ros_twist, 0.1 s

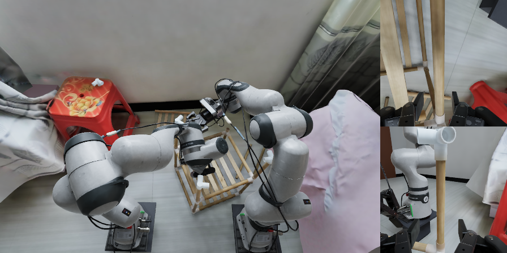R 408 38 418, -59 80 -13, 80 60 -2, 61. L 251 40 335, 16 42 -90, -37 87 34, 46. Camera -170 26 1345, 54 0 -84, 2 -100 2

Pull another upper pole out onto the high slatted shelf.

right_twist: {linear: {x: -0.040, y: 0.045, z: -0.006}, angular: {x: 0.00, y: 0.00, z: 0.00}}
right_gripper: {position: 0.060}
left_twist: {linear: {x: 0.005, y: 0.029, z: -0.056}, angular: {x: 0.00, y: 0.00, z: 0.00}}
left_gripper: {position: 0.046}
